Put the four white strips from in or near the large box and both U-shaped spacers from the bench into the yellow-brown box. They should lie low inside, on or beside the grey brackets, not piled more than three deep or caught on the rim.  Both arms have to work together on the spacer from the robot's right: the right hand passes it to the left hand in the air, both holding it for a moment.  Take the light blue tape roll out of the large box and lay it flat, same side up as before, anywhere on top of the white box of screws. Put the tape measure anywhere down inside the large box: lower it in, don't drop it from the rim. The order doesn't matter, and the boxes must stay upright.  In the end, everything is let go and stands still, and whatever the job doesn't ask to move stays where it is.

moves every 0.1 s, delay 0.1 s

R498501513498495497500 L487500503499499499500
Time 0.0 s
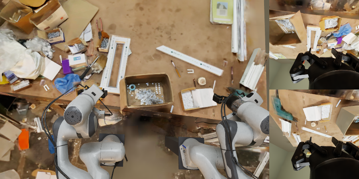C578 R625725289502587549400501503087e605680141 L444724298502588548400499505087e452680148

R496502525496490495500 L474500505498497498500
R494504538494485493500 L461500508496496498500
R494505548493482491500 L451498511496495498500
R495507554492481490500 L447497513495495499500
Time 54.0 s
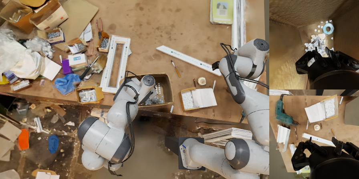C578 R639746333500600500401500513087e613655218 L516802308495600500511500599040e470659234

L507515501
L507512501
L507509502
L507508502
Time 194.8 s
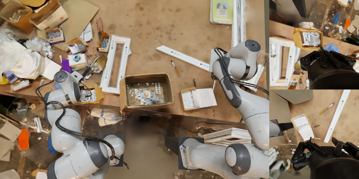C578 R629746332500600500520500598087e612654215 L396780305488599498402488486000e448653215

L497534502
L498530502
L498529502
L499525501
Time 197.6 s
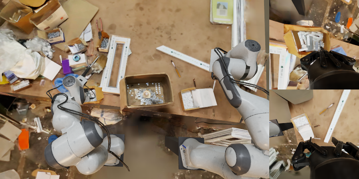C578 R629746332500600500520500598087e612654215 L395799306487599499402486486000e443656230

hold
L499504500
L499508500
L499511500
L500513500
L500512500
L500510500
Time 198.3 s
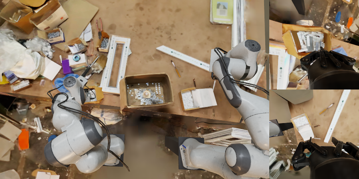C578 R629746332500600500520500598087e612654215 L395802305486599499402486486000e442657231

L499507500
L499506500
L498506500
L496507499
L495507499
L494507498
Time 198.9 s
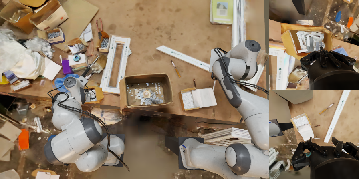C578 R629746332500600500520500598087e612654215 L395802306486599500402486486000e442657232

L493507498
L493507498
L494507498
L494507498
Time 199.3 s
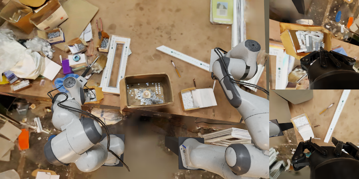C578 R629746332500600500520500598087e612654215 L394802306486599500402486485000e442657232

L496502498
L497497498
L498486499
L500475499
L500459498
L500445498
L501433498
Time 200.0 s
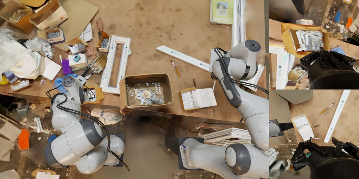C578 R629746332500600500520500598087e612654215 L394796306486599499402486484000e444656227

L502426498
L504424497
L505424497499502498500
L507426497499502497500
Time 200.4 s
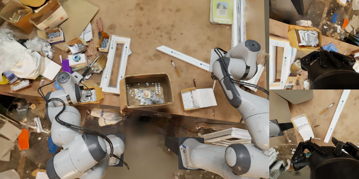C578 R629746332500600500520500598087e612654215 L392777306483599499403484484000e449654215

L508429497499502496500
L509440498499502496500
L510449499499502495500
L511468500499502495500
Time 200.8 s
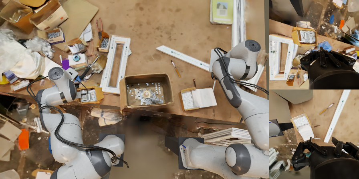C578 R629746332500600500520500598087e612654215 L391758305482598499403482484000e452653205

L511482501499502495500
L511492501499502494500
L511496501499502494500
L511496501499502494500
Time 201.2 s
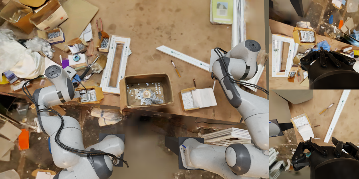C578 R629746332500600500520500598087e612654215 L392755305482598499403482484000e453653203

L510496502499502495500
L510496502499502495500
L510496502499502495500
L510496502499502495500
L510496502499502495500
L508496502499502496500
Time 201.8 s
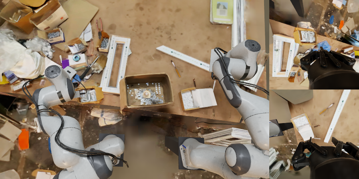C578 R629746332500600500520500598087e612654215 L393754305484599499403484484000e453653203

L506497502499502497500
L503498502
L502500501
hold
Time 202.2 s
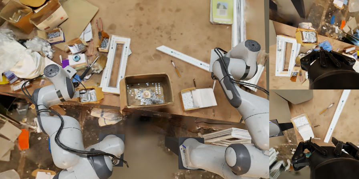C578 R629746332500600500520500598087e612654215 L394754305486599498402486485000e453653203

hold
hold
L501501501500500499540
L500501501500500499540
L500500501500500499540
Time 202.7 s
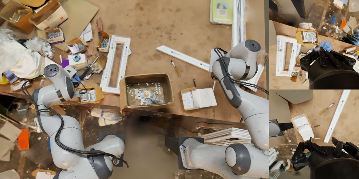C578 R629746332500600500520500598087e612654215 L394754305486599498402486486012e453653203

L499500501500500500540
L499500501500500500540
L499501500500500500540
L499501500500500500540
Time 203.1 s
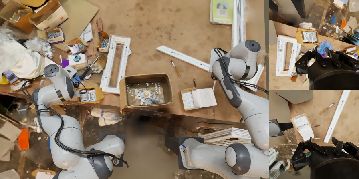C578 R629746332500600500520500598087e612654215 L394753305486599498402486486050e453653203

L499501500500500500537
L499501500500500500527
L499501500500500500517
L499501500500500500507
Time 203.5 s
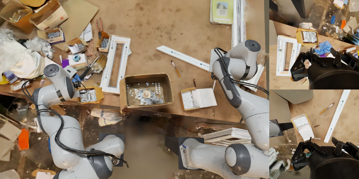C578 R629746332500600500520500598087e612654215 L394753305486599498402486486088e453653203

hold
hold
hold
hold
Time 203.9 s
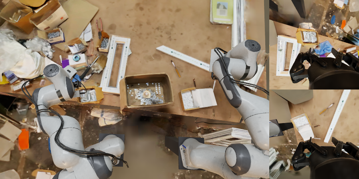C578 R629746332500600500520500598087e612654215 L394754305487599498402487486087e453653203

hold
hold
hold
hold
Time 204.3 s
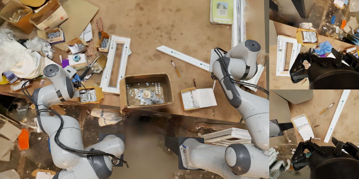C578 R629746332500600500520500598087e612654215 L394754305487599498402487486087e453653203

hold
hold
hold
hold
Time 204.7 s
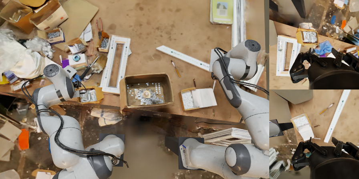C578 R629746332500600500520500598087e612654215 L394754305487599498402487486087e453653203

hold
hold
hold
hold
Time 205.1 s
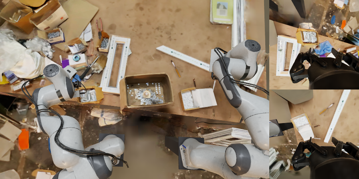C578 R629746332500600500520500598087e612654215 L394754305487599498402487486087e453653203

done
